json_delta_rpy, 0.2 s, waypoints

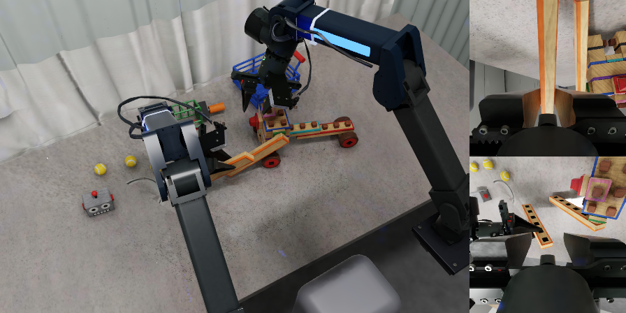R 437 -50 233, -6 42 -90, -29 -87 -39, 48. L 391 44 132, -35 -77 -54, 88 -47 10, 15. Camera -169 354 1037, 51 -29 -81, -51 -86 -1

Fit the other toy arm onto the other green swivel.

{"right": {"position": {"x": -3.9, "y": 8.8, "z": 2.0}, "rotation": {"roll": 2.4, "pitch": 0.3, "yaw": 0.4}, "grip": 0.57}, "left": {"position": {"x": 9.9, "y": -13.1, "z": 15.4}, "rotation": {"roll": -4.9, "pitch": 8.6, "yaw": 6.5}, "grip": 0.00}}
